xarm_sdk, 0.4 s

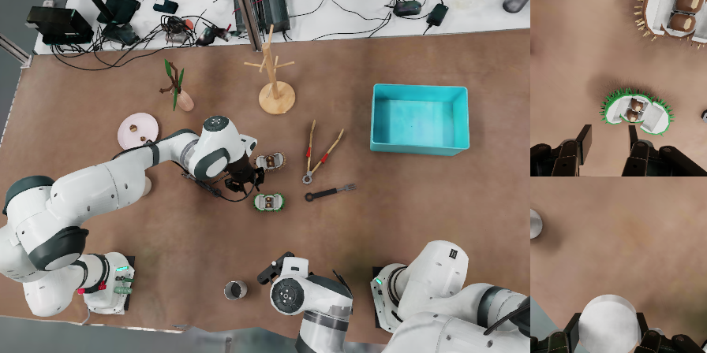R -25 -194 167, 0 0 -100, 65 -76 -1, 60. L 301 -26 126, -28 -13 -95, 35 -94 2, 42. Camera 31 -244 1247, 27 15 -95, 4 -99 -14
right.set_servo_cartesian([-24.8, -194.3, 167.4, -179.7, 0.1, 40.6])
right.set_gripper_position(580)
left.set_servo_cartesian([301.1, -26.2, 126.4, 178.5, 18.1, 19.9])
left.set_gripper_position(404)

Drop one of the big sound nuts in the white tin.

right.set_servo_cartesian([-24.7, -194.3, 167.3, -179.7, 0.1, 40.5])
right.set_gripper_position(194)
left.set_servo_cartesian([358.8, -54.7, 127.0, 179.3, 9.6, 15.4])
left.set_gripper_position(399)
